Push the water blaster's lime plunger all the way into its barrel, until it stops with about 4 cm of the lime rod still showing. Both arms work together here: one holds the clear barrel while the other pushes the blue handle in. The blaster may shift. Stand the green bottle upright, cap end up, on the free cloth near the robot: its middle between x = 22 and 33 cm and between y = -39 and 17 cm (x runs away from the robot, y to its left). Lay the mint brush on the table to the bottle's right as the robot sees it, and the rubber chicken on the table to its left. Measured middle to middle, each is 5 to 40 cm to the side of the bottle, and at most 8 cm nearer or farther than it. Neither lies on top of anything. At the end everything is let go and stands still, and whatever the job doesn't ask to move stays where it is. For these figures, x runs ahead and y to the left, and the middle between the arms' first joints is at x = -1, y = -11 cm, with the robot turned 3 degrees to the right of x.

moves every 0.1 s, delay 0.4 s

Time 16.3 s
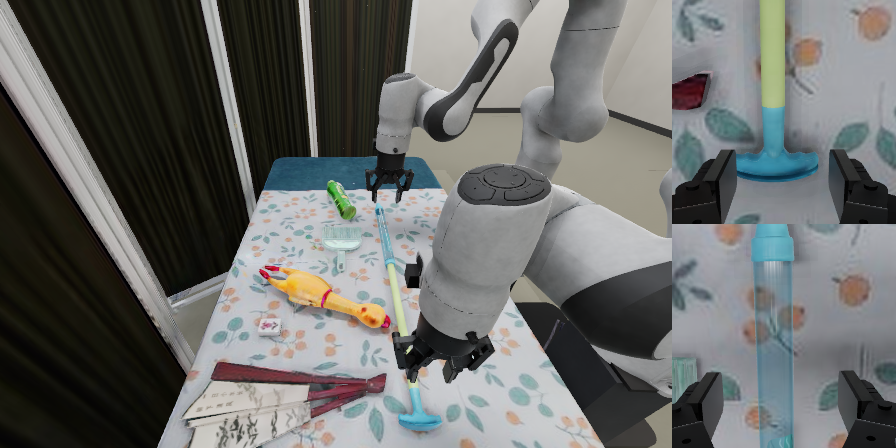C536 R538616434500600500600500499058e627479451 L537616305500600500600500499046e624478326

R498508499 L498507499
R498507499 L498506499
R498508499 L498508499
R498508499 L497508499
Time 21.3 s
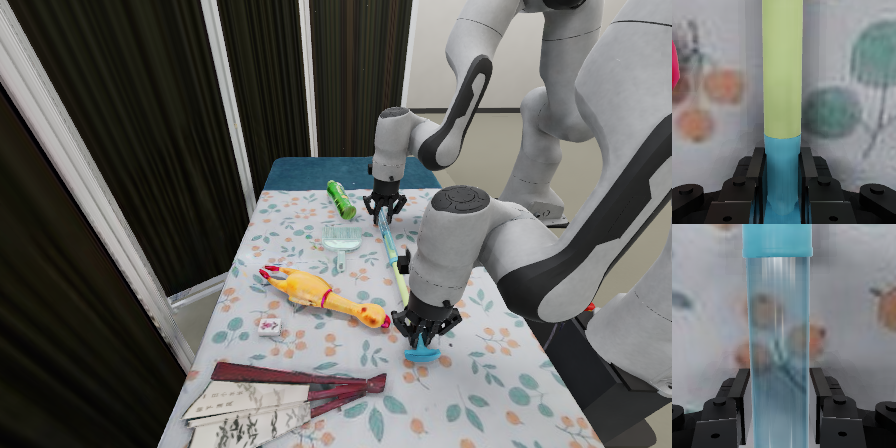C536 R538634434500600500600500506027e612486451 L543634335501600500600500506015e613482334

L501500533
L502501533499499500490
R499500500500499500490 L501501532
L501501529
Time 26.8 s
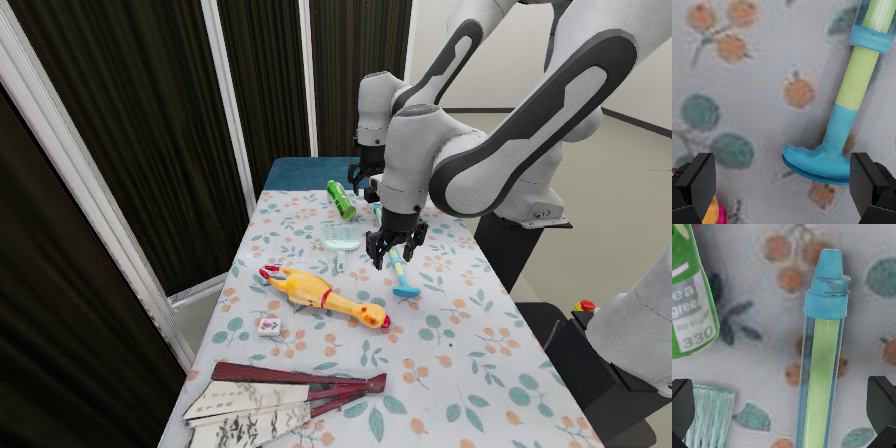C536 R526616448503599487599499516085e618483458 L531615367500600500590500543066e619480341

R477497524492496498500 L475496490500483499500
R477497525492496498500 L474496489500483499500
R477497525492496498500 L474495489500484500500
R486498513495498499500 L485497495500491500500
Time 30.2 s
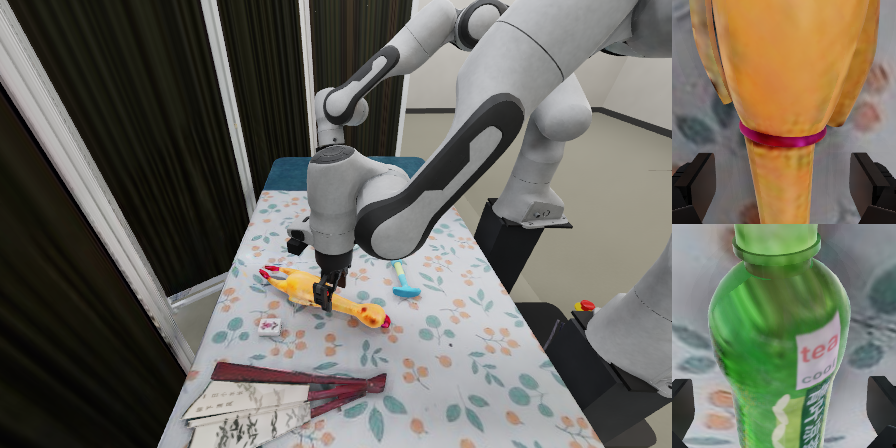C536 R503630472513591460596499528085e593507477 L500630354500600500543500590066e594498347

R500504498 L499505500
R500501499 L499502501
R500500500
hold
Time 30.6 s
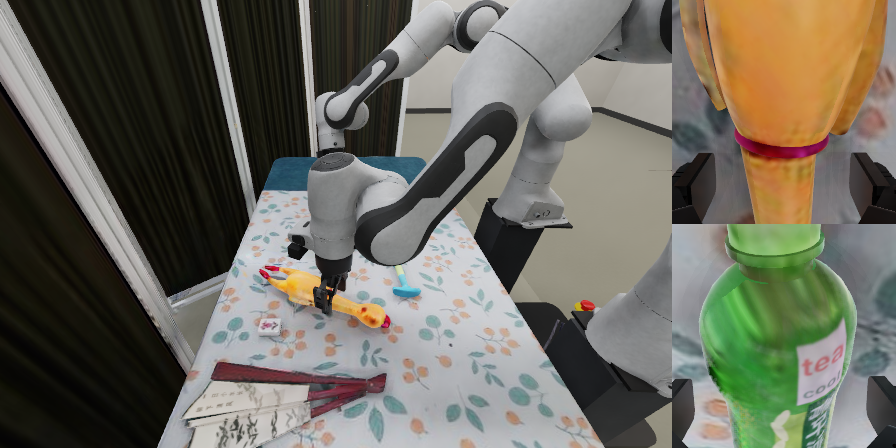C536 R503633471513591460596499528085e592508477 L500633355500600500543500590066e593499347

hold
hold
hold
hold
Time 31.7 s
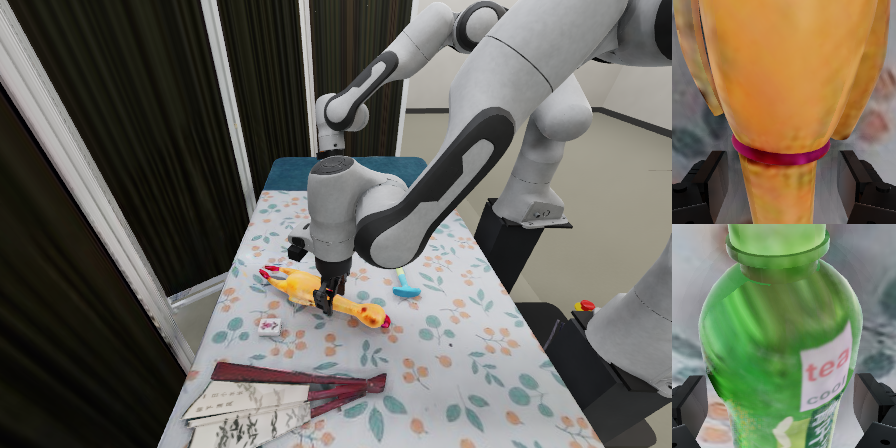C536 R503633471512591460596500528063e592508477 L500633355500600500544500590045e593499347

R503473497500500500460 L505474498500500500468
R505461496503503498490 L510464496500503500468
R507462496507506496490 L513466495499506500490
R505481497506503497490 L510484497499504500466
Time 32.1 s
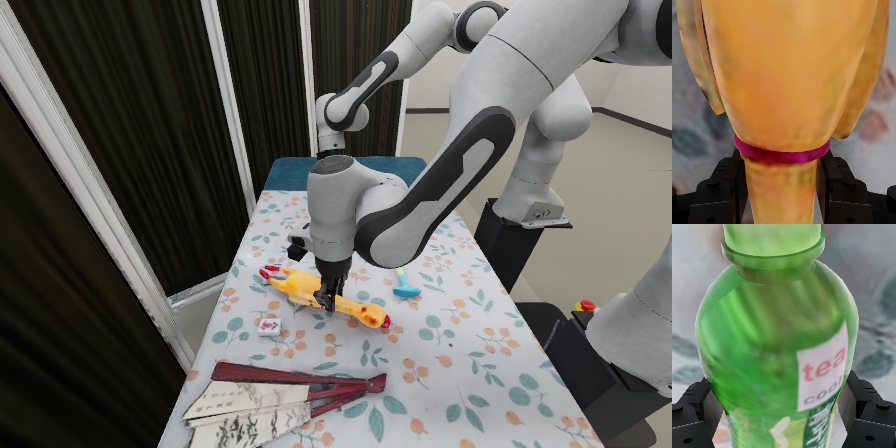C536 R503632471512591460596500528056e594506476 L500632355500600500544500590032e595497346

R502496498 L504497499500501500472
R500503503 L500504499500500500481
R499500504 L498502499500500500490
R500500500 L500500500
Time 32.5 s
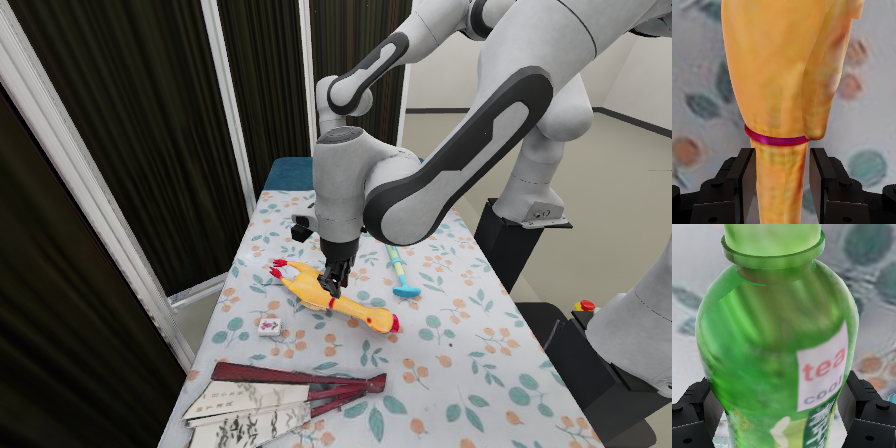C536 R505618469513593465597495524056e598500473 L504619354500600500548500588019e600492344

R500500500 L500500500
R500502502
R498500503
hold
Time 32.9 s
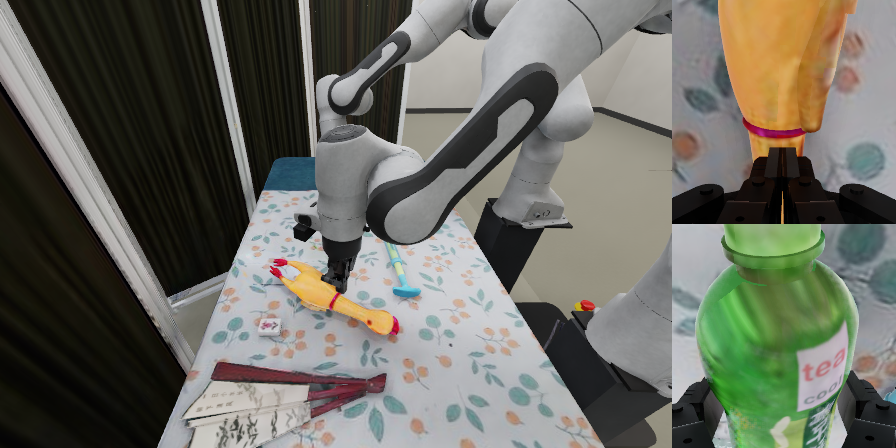C536 R505619469513593465597495524056e598500473 L504620354500600500548500588001e601491344

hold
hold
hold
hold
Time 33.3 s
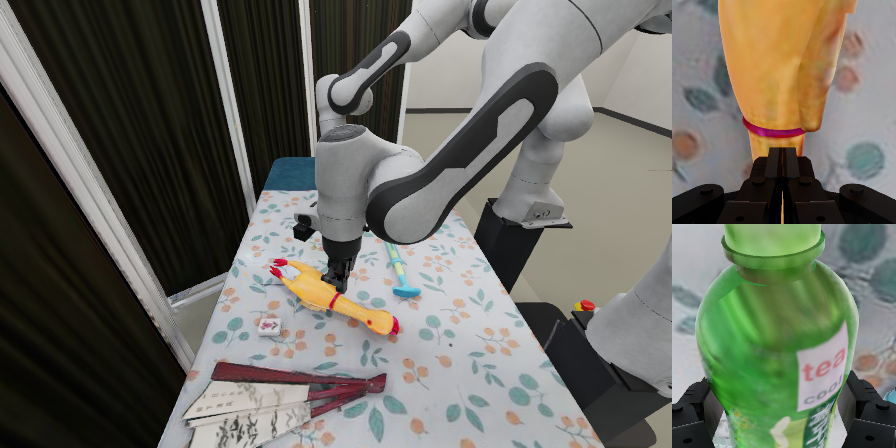C536 R505620470513593465597495524056e598500473 L504620354500600500548500588001e601491344

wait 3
L500501499500500500540
L501501498500501500540
L501502497500501500540
L501502497500501500540
L501502496500501500540
L502502497500501501537
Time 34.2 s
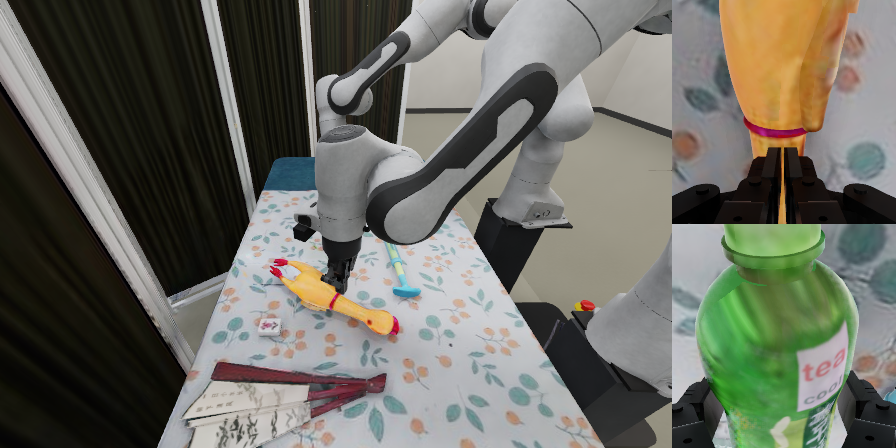C536 R505620470513593465597495524056e598500473 L504620353500600500549500587012e601491344

L502510498500500501529
L502517499500500500520
L500520501500500500511
L499511501
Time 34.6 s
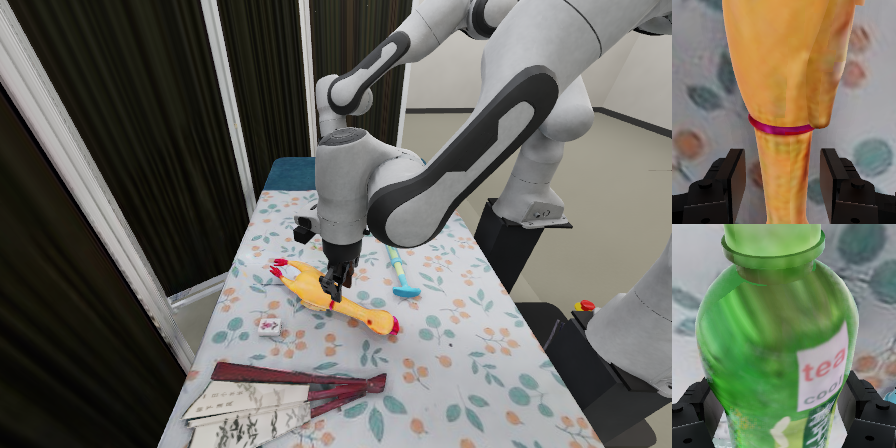C536 R505620470513593465597495524056e598500473 L504621352500600500550500587046e600492344

L500506501
L501506500
L501509500
L500509500
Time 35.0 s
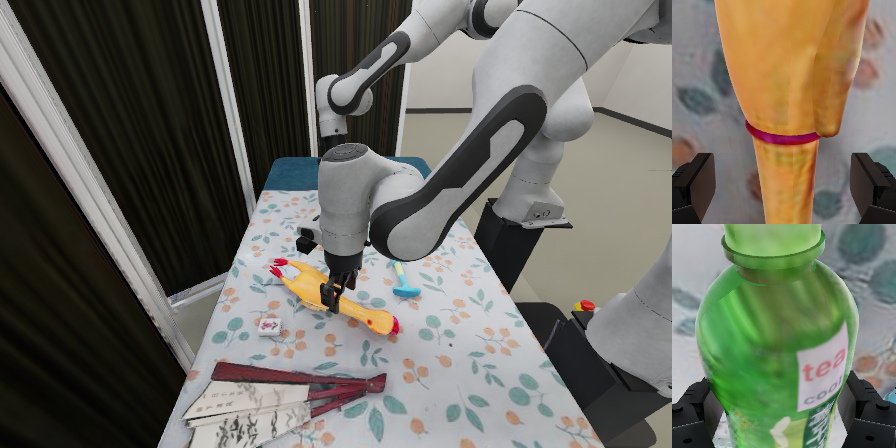C536 R505620470513593465597495524056e598500473 L504628352500600499550501587066e598494345

L500506501
L500506501
L500507501
L499506500
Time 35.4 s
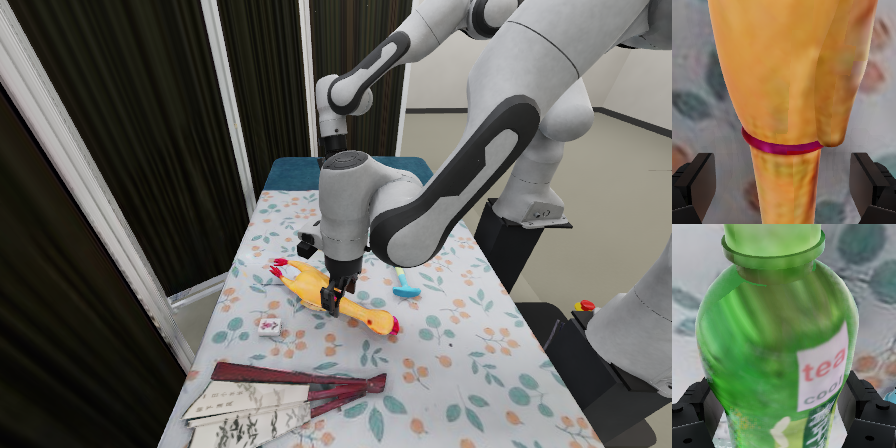C536 R505620470513593465597495524056e598500473 L504631352500600499550501587066e596495345

hold
hold
hold
hold
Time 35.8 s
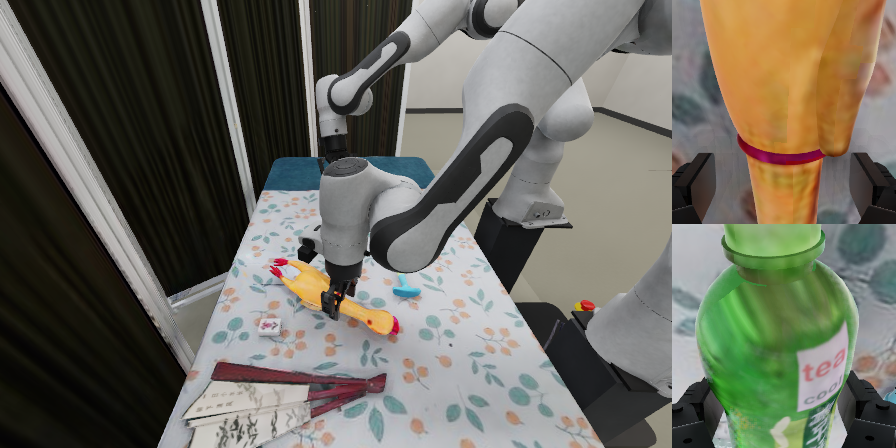C536 R505620470513593465597495524056e598500473 L504633352500600499550501587066e595497346

hold
hold
hold
L501499500500500500460
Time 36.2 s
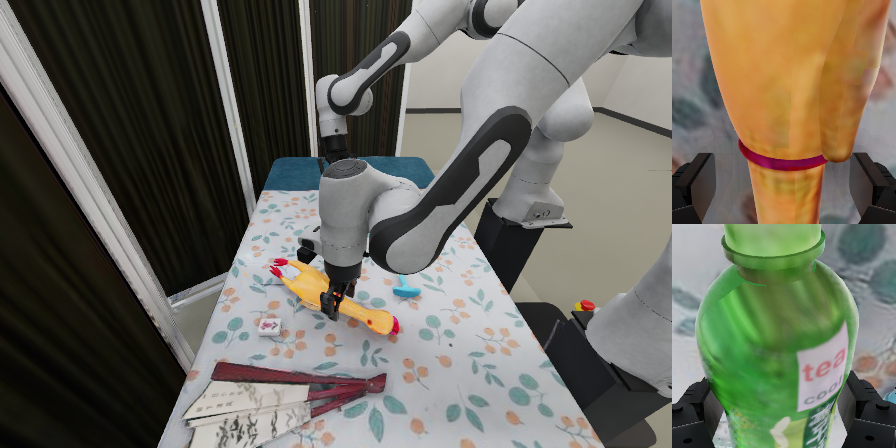C536 R505620470513593465597495524056e598500473 L504633352499600500550501587066e595497346

L502499499500500500460
L502499499500500500460
L501500499500500500460
L500500500500500500460
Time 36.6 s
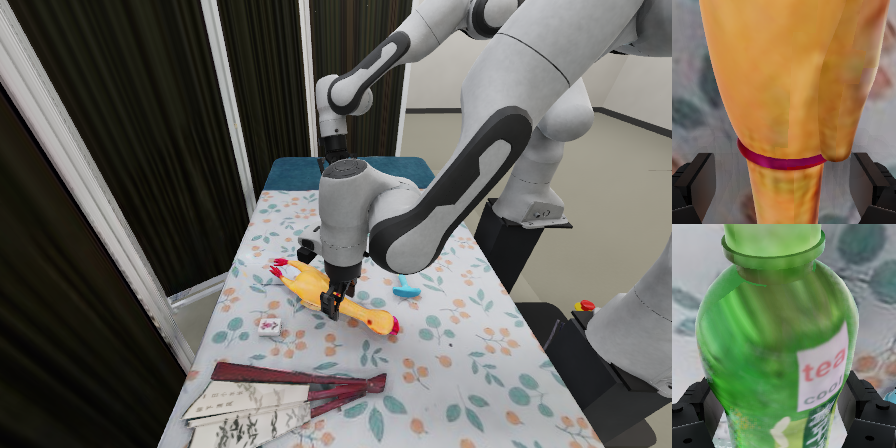C536 R505620470513593465597495524056e598500473 L504633352500600500550500587063e595497345

L500500500500500500464
L501487500500500500469
L503474500500500500469
L509464498500503500469
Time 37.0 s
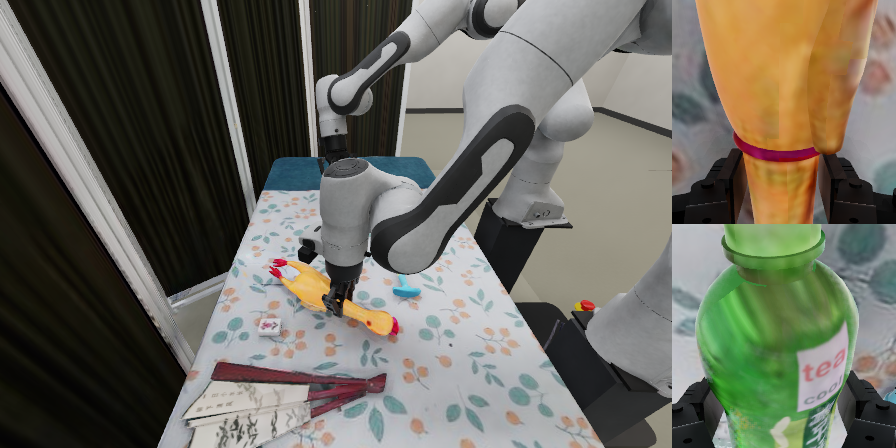C536 R505620470513593465597495524056e598500473 L505633352500600500550500587032e596496345

L514466495500506499490
L510484496500504500490
L503496498
L499503500
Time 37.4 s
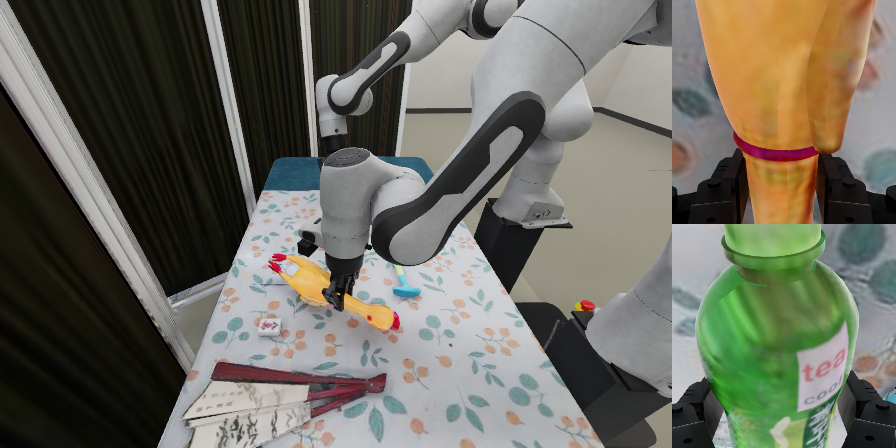C536 R505620470513593465597495524056e598500473 L506624352500600500552500586032e599493344

hold
hold
hold
hold
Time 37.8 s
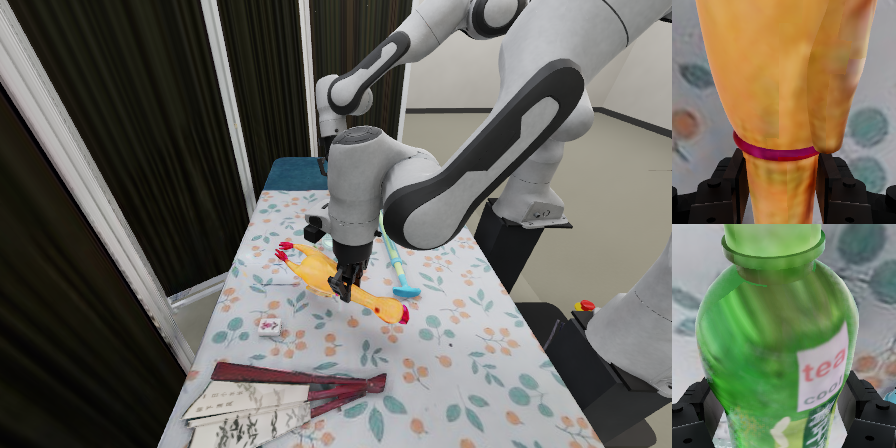C536 R505620470513593465597495524056e598500473 L509620351500600500555500584032e604489342

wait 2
R505487496504504498490 L507494498500503500490
R509473492508507496490 L514487496500506500490
R515465488512508495490 L522486494500507499490
R517469487513509494490 L523490493500508500490
R521480488514510493490 L523498493500508500490
R523482487514510493490 L523500493500508500490
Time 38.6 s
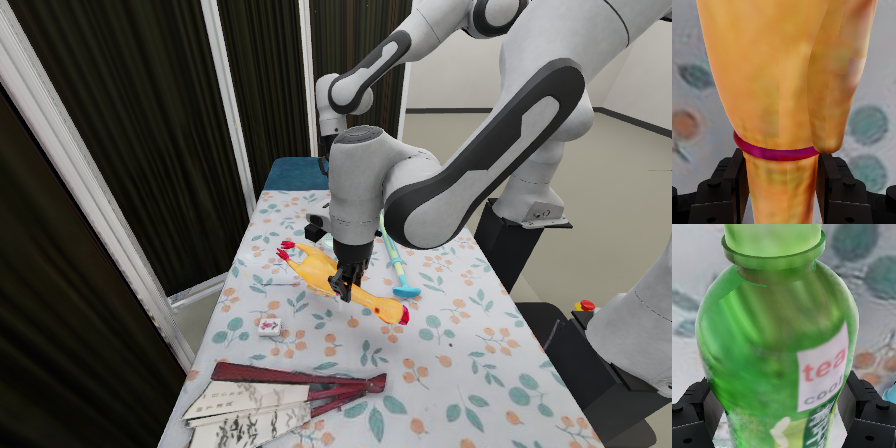C536 R506615469514594469598491518056e600497470 L511618350500600500558500581032e606487341

R524482484514510493490 L524501493500509500490
R526484484514511493490 L523501493500509501490
R526491485515511493490 L524502494500509501490
R525493484515510493490 L523501494500509500490
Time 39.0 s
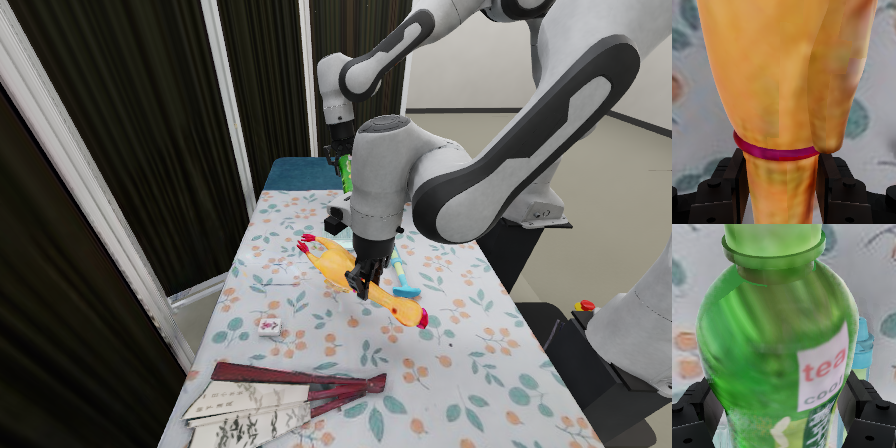C536 R514605463520597485598480501056e608489463 L520615348501600500567500574032e614482339

R525495483514510493490 L522500494501509500490
R525496484514511493490 L522501493501510500490
R525498486515511494490 L524502493500510501490
R525498484515510493490 L524502494500510501490
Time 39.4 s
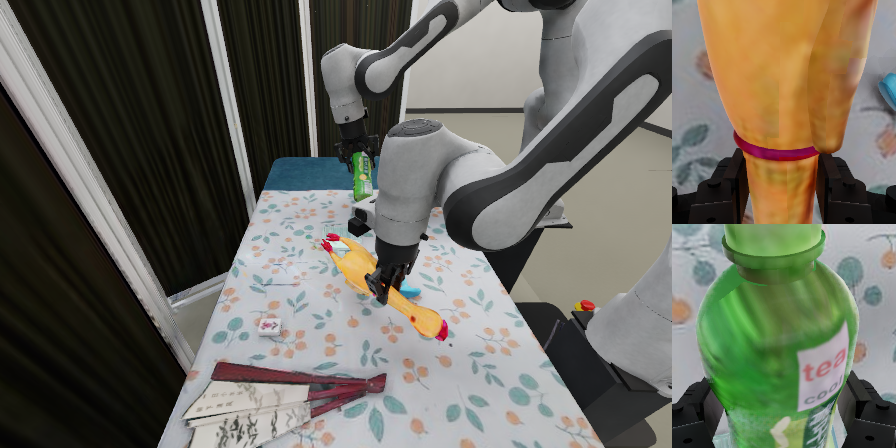C536 R525600456530596502594471481056e613485457 L530616345500600500577500564032e620479336

R524498483514510493490 L523501494500510500490
R524498484514510493490 L523501493500509500490
R522499484514510493490 L522501493500509500490
R524499483514511493490 L523501493500509501490
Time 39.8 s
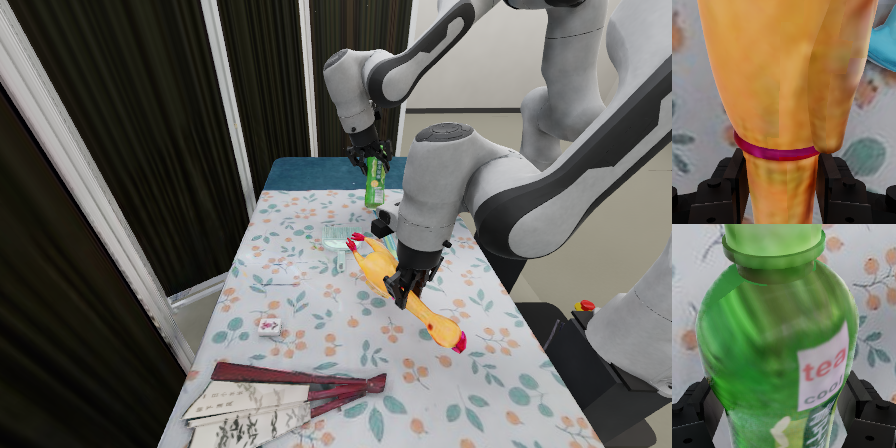C536 R535599449540590516586469460056e614485452 L540616343500600500585500552032e627477334

R524498482514511493490 L523501492500509501490
R524498483514510493490 L523501492500509501490
R525498482514510492490 L523501493501509500490
R525499480514510493490 L522501493501509500490
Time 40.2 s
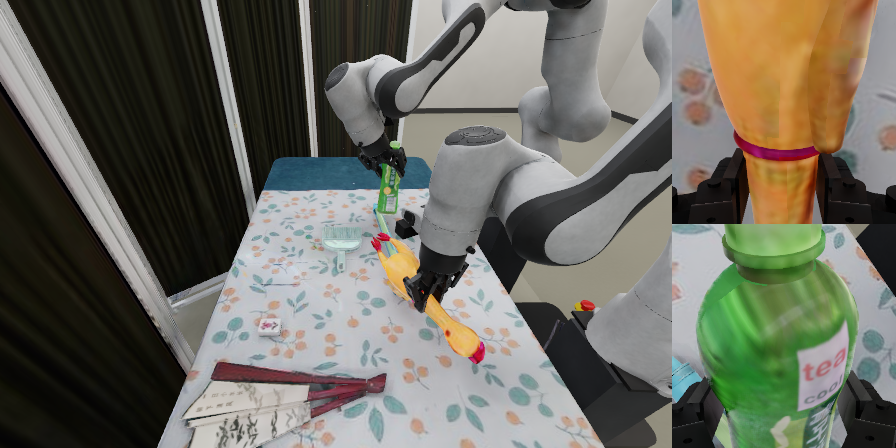C536 R546598442553581526575471440056e613486448 L549617340501600500592500540032e634475331

R527498480514511493490 L522504493500508500490
R527498480513511493490 L522507493500507501490
R527498479512510493490 L520512494500507501490
R527499479512510493490 L517514493500507500490
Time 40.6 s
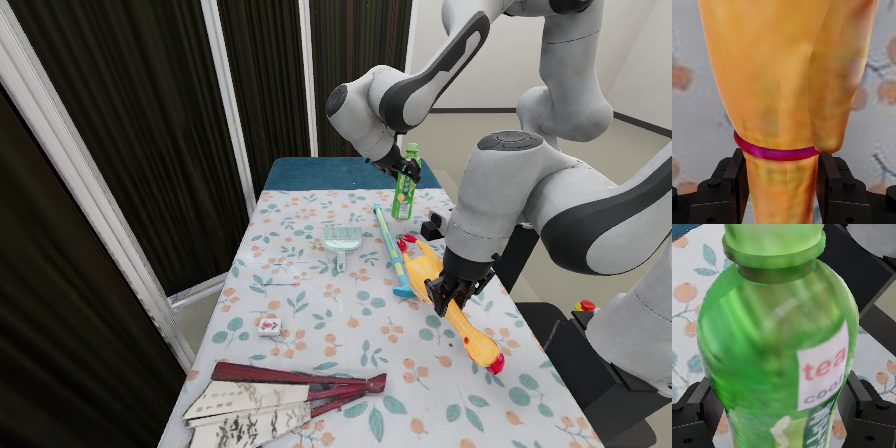C536 R557598435565568533562478424056e610488444 L559617337500600501596499527032e640474329

R527503479512509494490 L513517495500506500490
R525507481511508494490 L508518496500505500490
R515506489506505497490 L504513498500503501490
R510510494504504497490 L501509500
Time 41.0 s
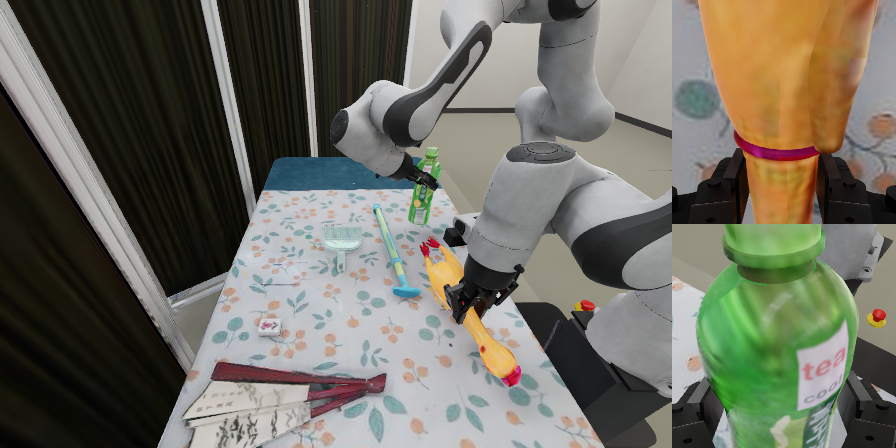C536 R568597427576555534548488413056e607492439 L568622335500600500599500517032e643474327

R507512496505504498490 L500508500500501500490
R509516494505504497490 L502510499
R506511495503502498490 L500507499
R501506497 L499504500
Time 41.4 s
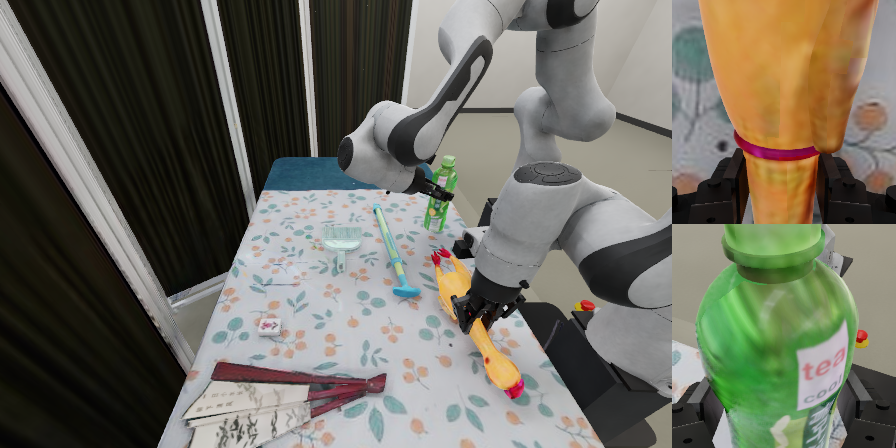C536 R575600422582547533540496408056e604495436 L570627334500600500599500513032e638474328

R501505499501501500490 L500504500
R502508499 L500506500
R503509499 L500506500
R502506499 L500504499
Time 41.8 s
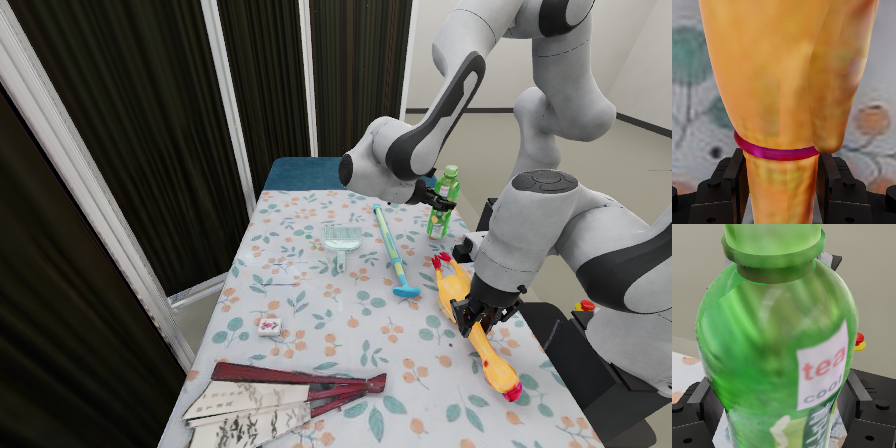C536 R577605420584543533537500407056e601498435 L571629334500600500599500512032e635475329

R502505499 L500503499
R502507499 L500504499
R502507499 L500505500
R501503499 L500504500
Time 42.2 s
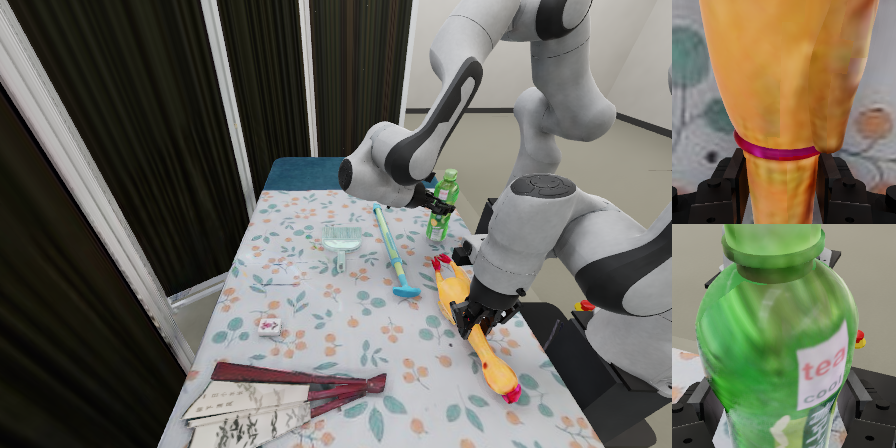C536 R578608420584543533536500407056e600499434 L571631334500600500599500512032e632475330

R501502500
R501502500
R501502500
R501502500
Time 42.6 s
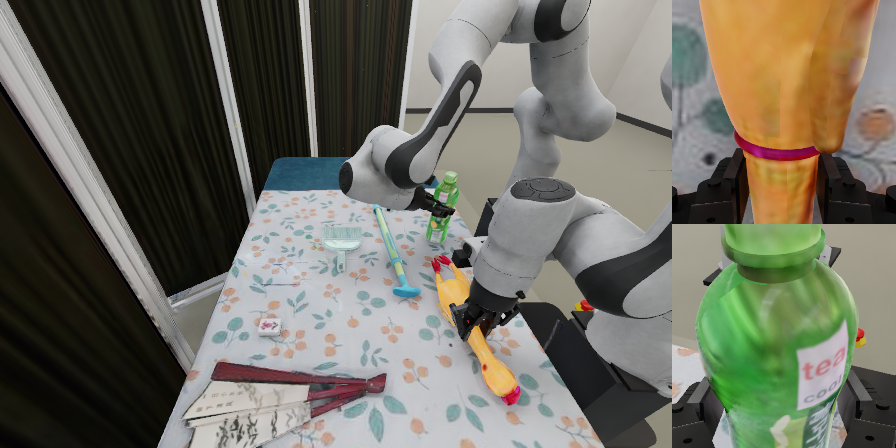C536 R578609420584542533536500407056e599499434 L571633334500600500599500512032e631476331

R501502500
R501502500
R501502500
R501502500
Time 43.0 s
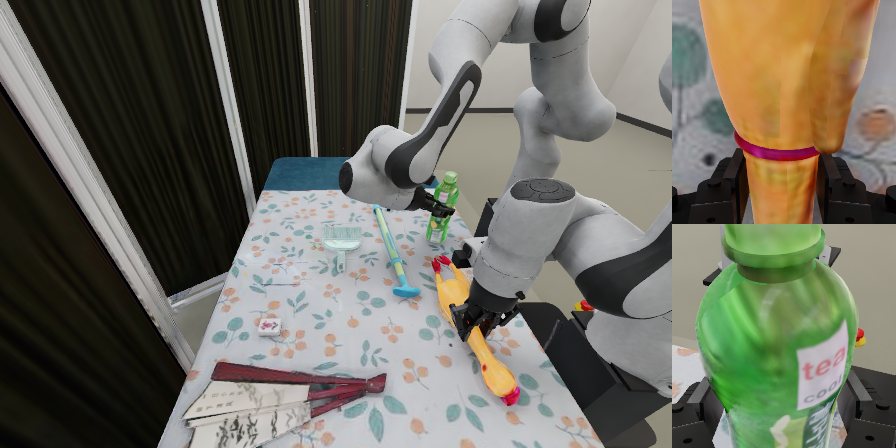C536 R578609420584542533536500407056e599499434 L571633334500600500599500512032e631476331

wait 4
R500502500500501500529 L500499500500501500535
R500502500500501500529 L500499500500501500535
R500502500500500500529 L500499500500500500535
R500499500500499500521 L500499500500500500527
R498497499500500500513 L500499500500500500518
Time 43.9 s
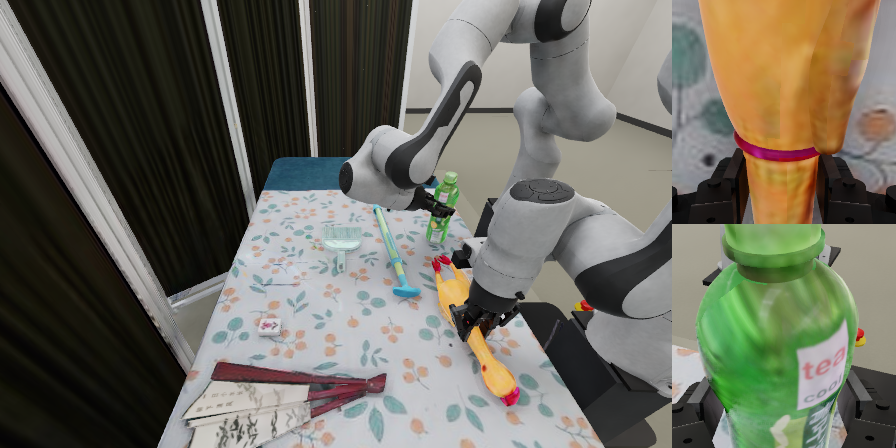C536 R578609420585542532536500407056e599500434 L571633334500600500599500511032e630476331

R499497500 L500499500500500500510
hold
hold
hold
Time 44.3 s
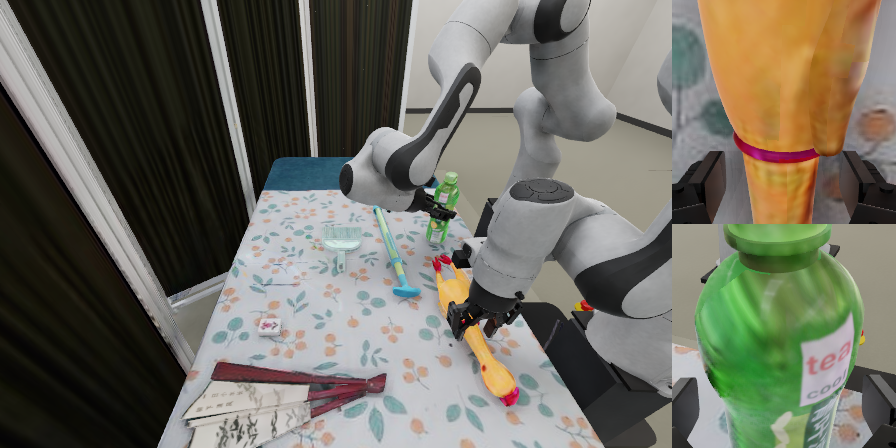C536 R578610420585543532536500407085e599500434 L571633334500600500599500511065e631476331

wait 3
R488495496 L500485500
R477489492 L500470500
R479489492 L500472499
R480490493499498501500 L502475498
R478492493497496502500 L501476500
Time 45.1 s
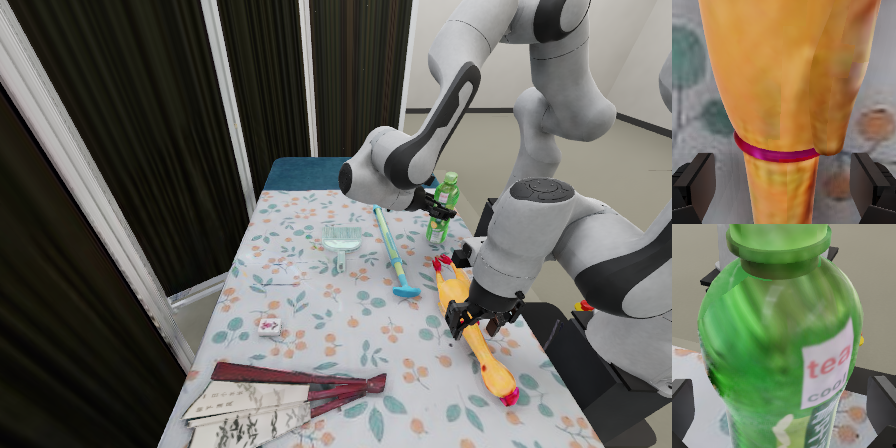C536 R577609419585542532535500406085e599500434 L571631334500600500599500511066e635475330

R480492494498496502500 L500476501
R479493494495494503500 L500472499
R476497494492490506500 L501473500
R478496494494492506500 L499476501
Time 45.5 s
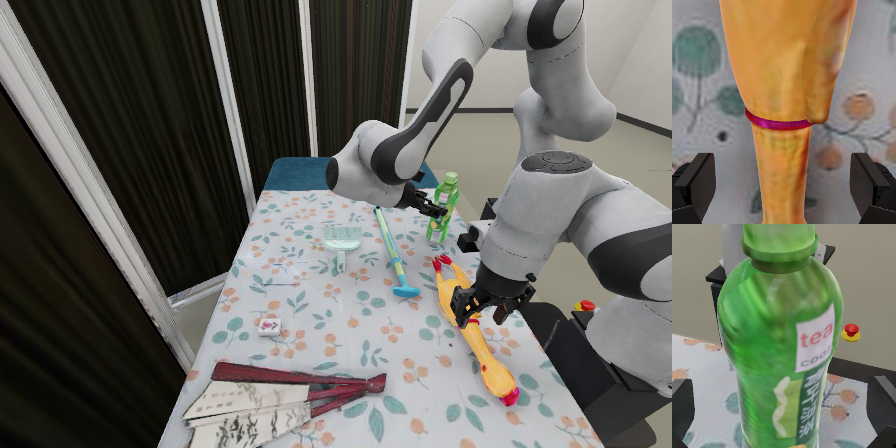C536 R568605416583545533537499407085e597503433 L571620334500600500599500511066e649474325

R480496495493492505500 L501474500
R477502497490490506500 L500474500
R480502497493492506500 L499475501
R482500497493492506500 L500488501
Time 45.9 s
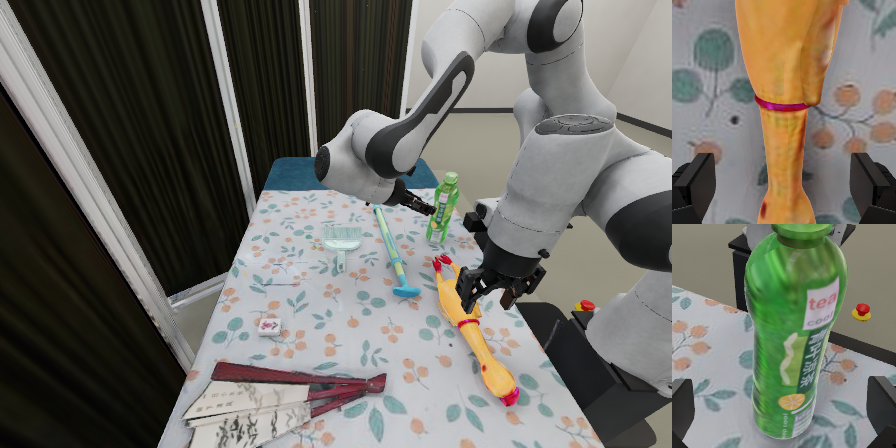C536 R558602412576553537547494412085e596504432 L571607334500600500599500511066e664475323

R477504496490488507500 L501503502
R472505495488486510500 L499504502
R475504495488487509500 L499500502
R475506496488487509500 L499500501
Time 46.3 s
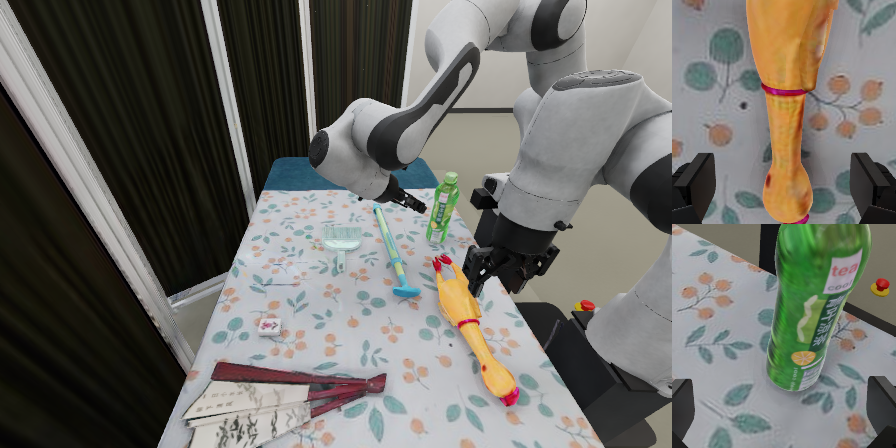C536 R551603411568562539557488419085e597503432 L571599333500600500599500511066e672477321

R475506498488487509500
R476505496488487509500
R476505495488487509500
R476505496489487509500
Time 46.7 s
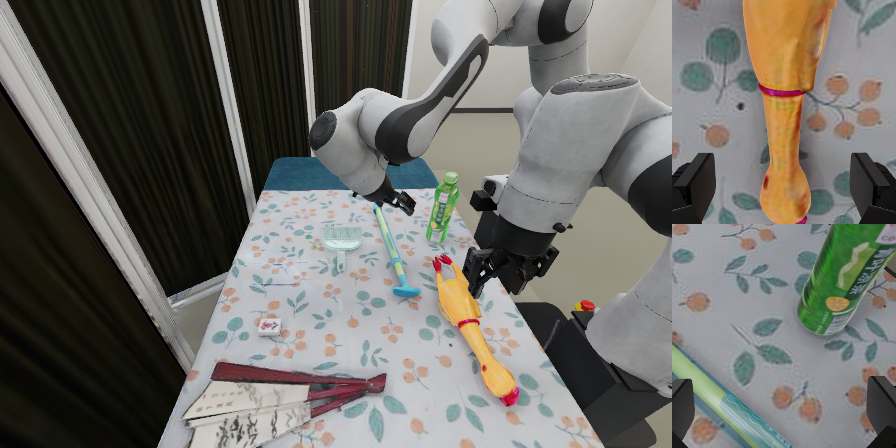C536 R539605408551578537574483435085e600500433 L571600334500600500599500512066e672477321

R475506496489487509500
R475505495488487509500
R474505494488487509500
R473506495488487509500
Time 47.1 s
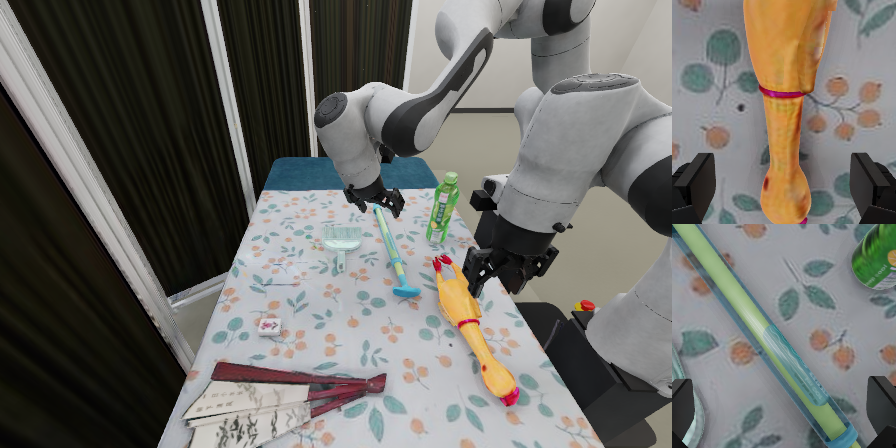C536 R528608405534589531587484453085e602497436 L571600334500600500599500511066e672477321

R473507494488487509500
R475512494489488508500
R480514495491490507500
R485515496493492505500
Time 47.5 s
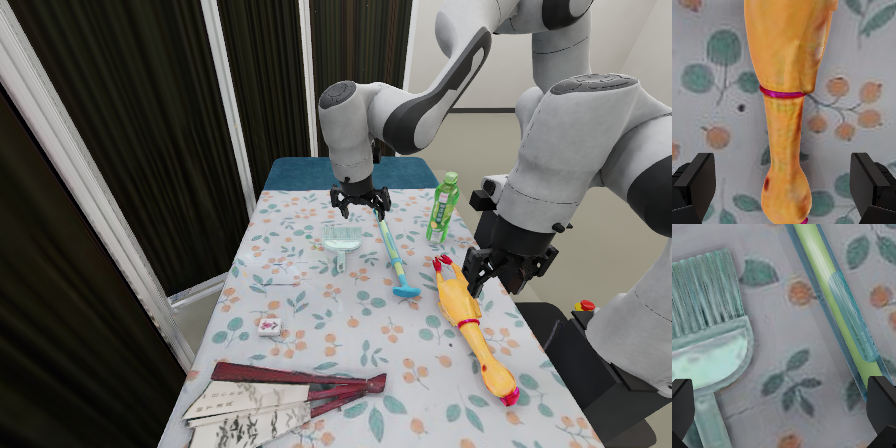C536 R517610402517597519596489473085e602496439 L571600334500600500599500511066e672477321

R492507497496496503500
R496506499497497502500
R497508498497497502500
R497511499497497502500 Le501501495
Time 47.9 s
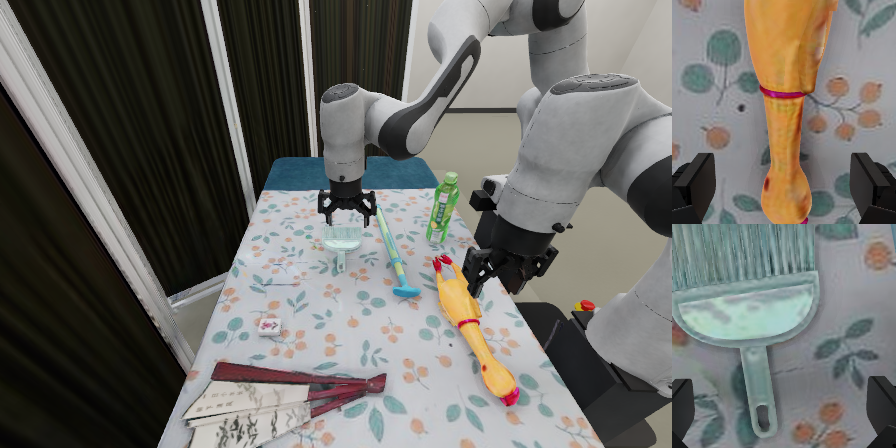C536 R508615400505600507599496488085e600496441 L571600334500600500599500511066e672477321

R497509500498497501500 Le501501495
R496505498498498501500
R497505498498498501500
R497507499498498502500
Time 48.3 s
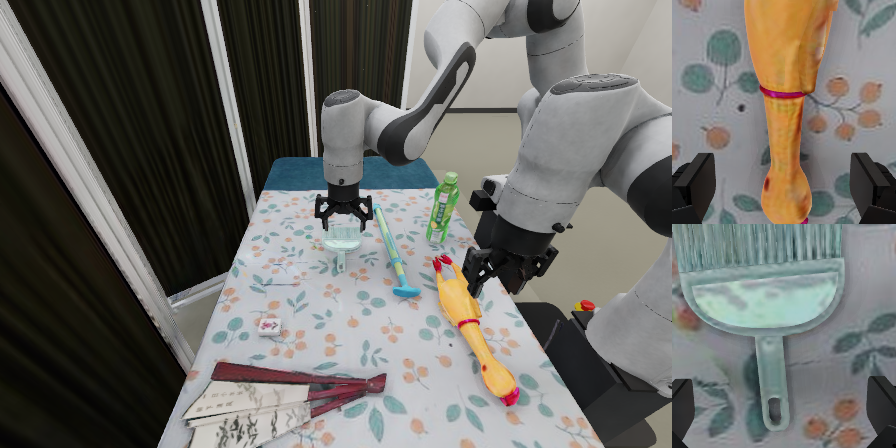C536 R506619400502600504600498492085e599498442 L571600334500600500599500511066e672477321

R497508500498498502500
R499504499
hold
hold
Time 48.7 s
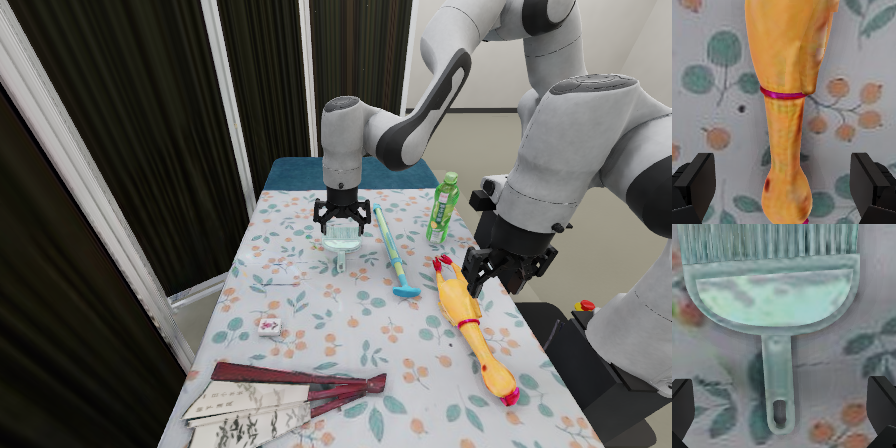C536 R505621400501600501600499494085e598499442 L571600334500600500599500511066e671477320

hold
hold
hold
hold
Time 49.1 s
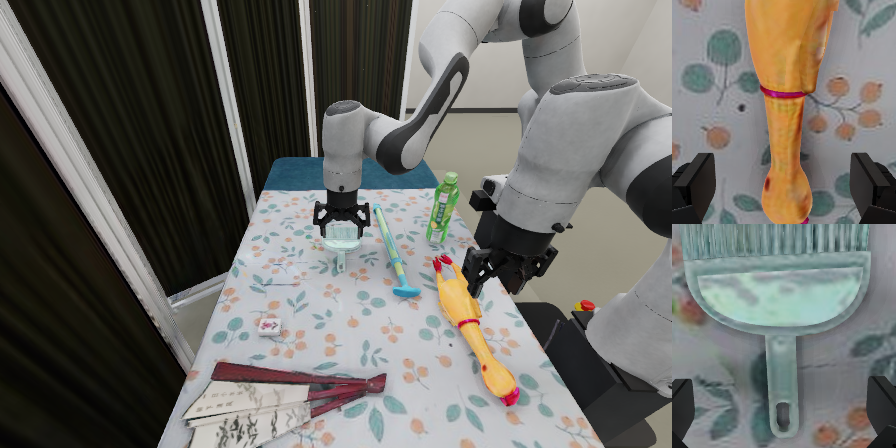C536 R505622399500600500600500495085e597499443 L571600334500600500599500511066e672477320

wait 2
R500511500500499500463
R500519499500499500463
R499524498500499500466
R498513499500500500476
R498507499500500500484
R499508499500500501493
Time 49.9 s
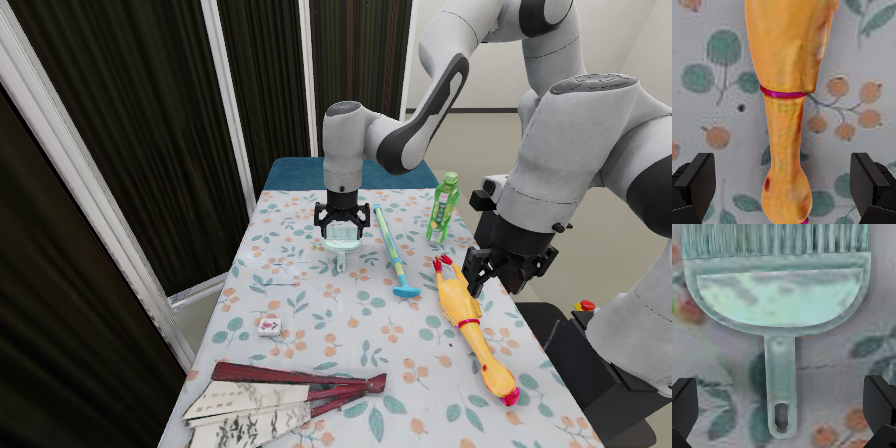C536 R505626399500600500600500497072e596500442 L571600334500600500599500511066e672477320

R500512500
R499511500
R498508500
R498507499
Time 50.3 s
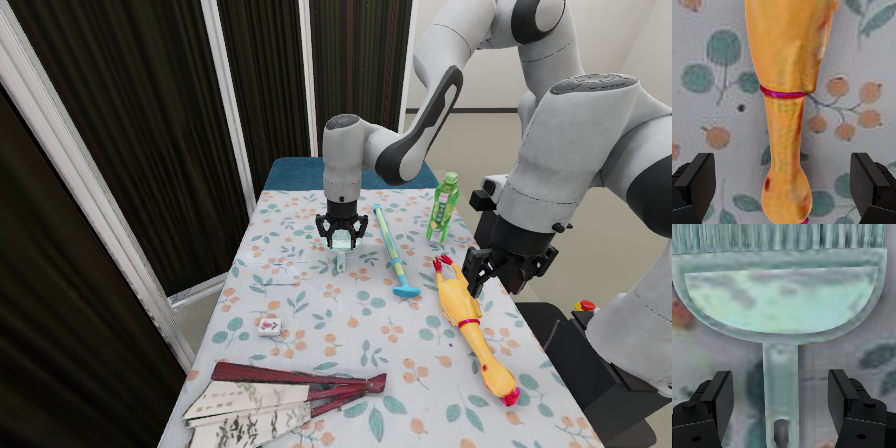C536 R505630399500600500600500497048e594503442 L571600334500600500599500511066e672477320

R498509499
R499508500
R498504500
hold
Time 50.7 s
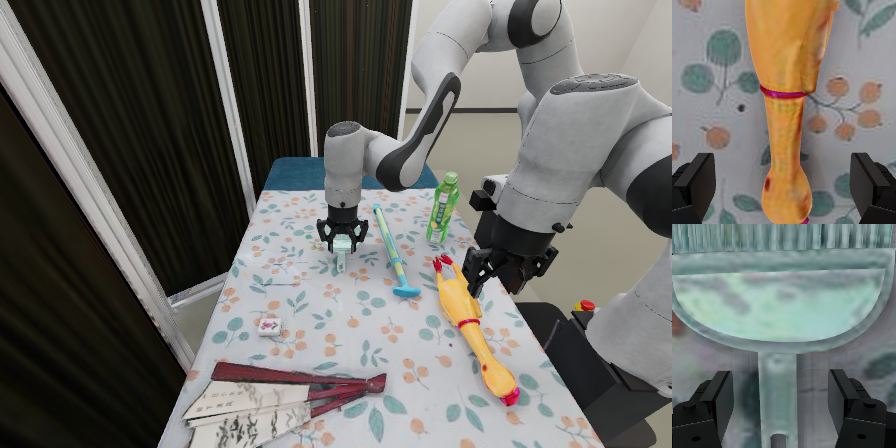C536 R505634399500600500600500497048e593504442 L571600334500600500599500511066e672477320

hold
hold
hold
R500501500501500500460
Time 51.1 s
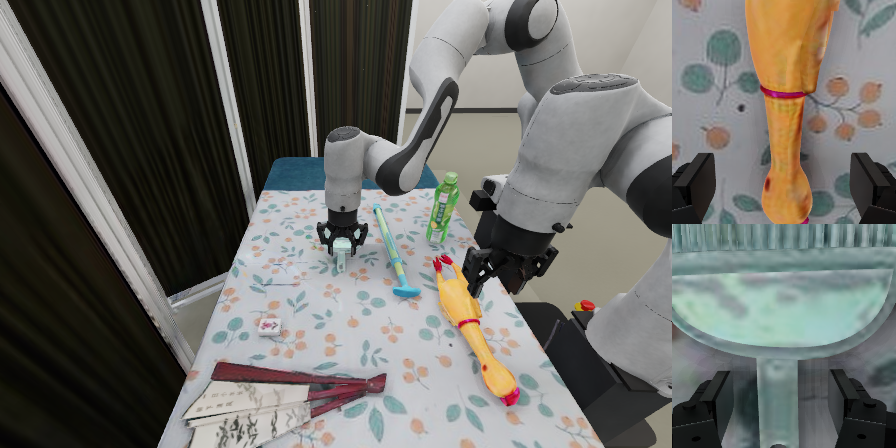C536 R505636399500600500600500497048e592505441 L571600334500600500599500511066e672477320

R500500500500500500460
R500500500500500500460
R499499500500500500464
R500499499500500500473
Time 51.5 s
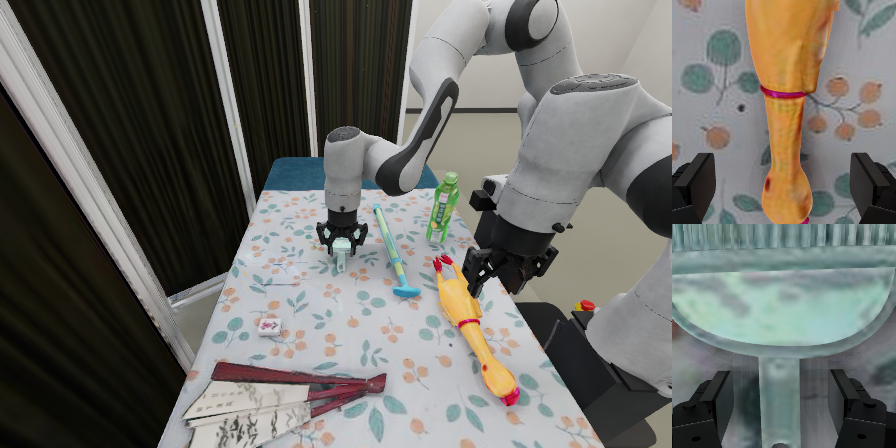C536 R505636399499600500600501497044e592506441 L571600334500600500599500511066e672477320

R500500500500500499480
R502486502500500499480
R503473503500500500480
R508463507500503500490
